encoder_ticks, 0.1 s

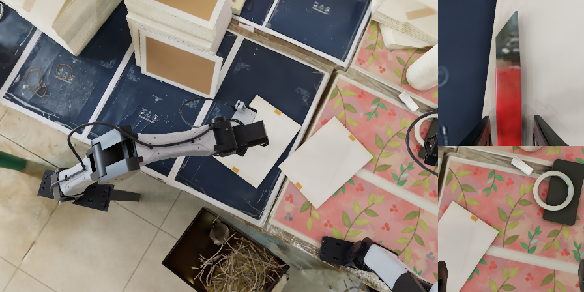R joints -14 78 99 -84 -6 -11, 279 -466 311, 46 0 -89, -3 -100 -1, 98. L joints -63 133 104 -49 -13 -48, 260 -7 23, 30 -8 -95, -24 -97 1, 33. Camera 50 -6 1062, 16 4 -99, 22 -97 0
1890,2937,3172,1094,1978,1924,98,1333,3558,3230,1492,1895,1504,33

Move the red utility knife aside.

1890,2937,3172,1094,1978,1924,98,1332,3558,3225,1496,1894,1510,32
